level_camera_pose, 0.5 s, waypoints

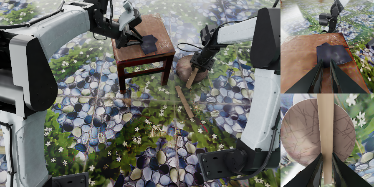R 309 631 419, 2 100 6, 87 2 -49, 24. L 3 413 412, 85 51 13, 15 0 -99, 20. Camera 677, 1 92 40, 100 -2 0
R577658355502600506587502451024 L501603353585551513515500401020

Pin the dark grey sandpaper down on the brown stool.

R580658355506599509587499450000 L500609352583555511517495402020
